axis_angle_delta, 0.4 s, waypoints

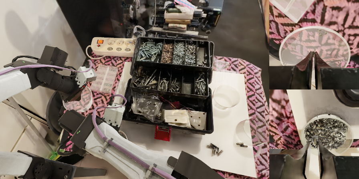R 140 94 48, 25 7 -97, -10 -99 -10, 15. L 290 266 66, 23 -25 -94, -75 -66 -1, 4. Camera 80 -86 646, 43 19 -88, 21 -97 -11

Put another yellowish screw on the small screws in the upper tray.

right position: 0.0 -0.1 -1.0; rotation: -0.93 0.38 0.00 1.6; gripper: 1.6
left position: -0.3 -0.1 -2.3; rotation: 0.12 0.99 0.05 1.6; gripper: 0.0
